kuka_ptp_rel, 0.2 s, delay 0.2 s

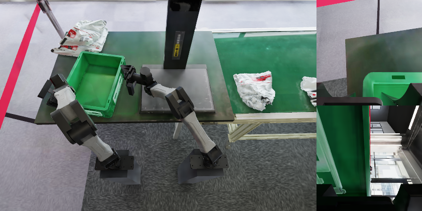R joints 37 154 115 39 -33 -90, 546 231 113, 34 94 -1, 1 0 100, 41. L joints 35 101 70 -26 -30 -35, 299 538 82, 10 68 -72, 99 -17 -2, 52. Camera -140 34 914, 47 -2 -88, -2 -100 1

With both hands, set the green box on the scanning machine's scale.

R: PTP_REL {A1 -0.08, A2 0.01, A3 0.08, A4 -0.05, A5 0.50, A6 -0.01}
R: GRIP(42.7)
L: PTP_REL {A1 -0.02, A2 -0.04, A3 0.00, A4 -0.09, A5 -0.01, A6 -0.02}
L: GRIP(52.6)
